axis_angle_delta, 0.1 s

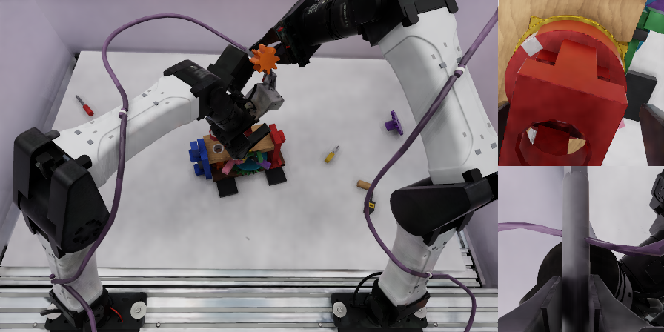R 414 -30 350, 45 62 -64, -36 -52 -77, 16. L 357 17 127, 23 -37 -90, -84 -54 1, 74. Camera -2 3 704, 46 -3 -89, 0 -100 3

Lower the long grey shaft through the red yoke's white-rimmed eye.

right position: 0.0 0.0 0.0; rotation: 0.13 -0.33 0.94 0.3; gripper: 0.0
left position: -0.3 0.4 3.8; rotation: -0.54 -0.69 0.48 3.2; gripper: 7.3
